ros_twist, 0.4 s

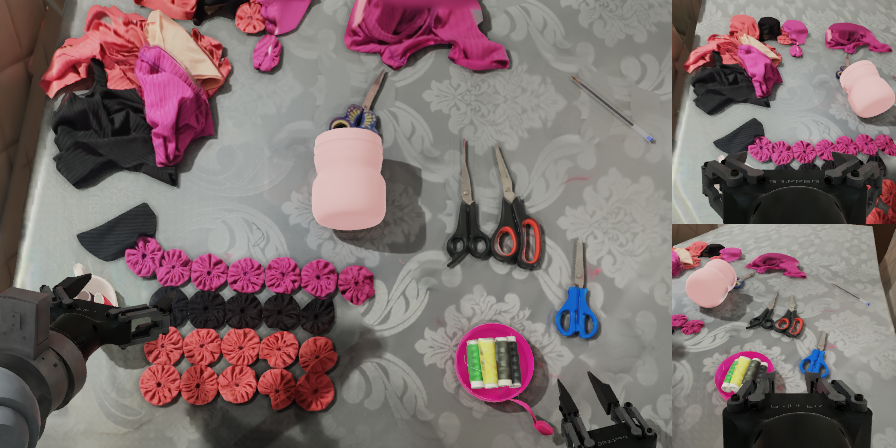R 321 -290 94, 77 24 -59, 31 -95 2, 34. L 381 227 147, 63 -18 -76, -13 -98 12, 102. Camera 147 -26 1137, 31 3 -95, 9 -100 0

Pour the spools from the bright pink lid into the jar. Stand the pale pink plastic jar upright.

right_twist: {linear: {x: 0.026, y: 0.065, z: -0.080}, angular: {x: 0.03, y: 0.01, z: 0.04}}
right_gripper: {position: 0.017}
left_twist: {linear: {x: 0.121, y: -0.194, z: -0.027}, angular: {x: -0.06, y: 0.45, z: 0.14}}
left_gripper: {position: 0.102}
